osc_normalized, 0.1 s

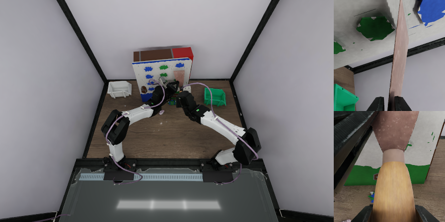R 369 -88 260, 88 13 -47, 12 -99 -4, 28. L 446 -60 295, 80 -61 0, -21 -27 94, 7. Camera -168 0 958, 52 1 -85, 0 -100 -1

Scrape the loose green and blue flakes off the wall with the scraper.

[0.028, 0.004, 0.002, 0.013, -0.017, 0.006, 1.00, 0.028, 0.009, -0.002, 0.000, 0.000, 0.000, 0.90]
